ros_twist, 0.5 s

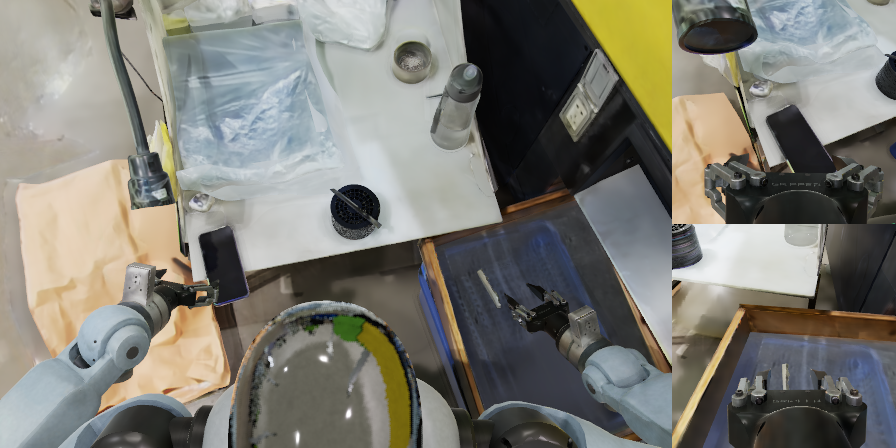R 309 -377 -8, 65 30 -70, 42 -91 0, 52. L 307 275 116, 54 -13 -83, -20 -98 3, 104. Camera 19 -11 1215, 34 1 -94, 1 -100 -1

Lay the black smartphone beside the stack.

right_twist: {linear: {x: -0.012, y: 0.047, z: 0.159}, angular: {x: 0.00, y: 0.00, z: 0.00}}
right_gripper: {position: 0.100}
left_twist: {linear: {x: -0.001, y: -0.077, z: -0.087}, angular: {x: 0.00, y: 0.57, z: 0.75}}
left_gripper: {position: 0.104}
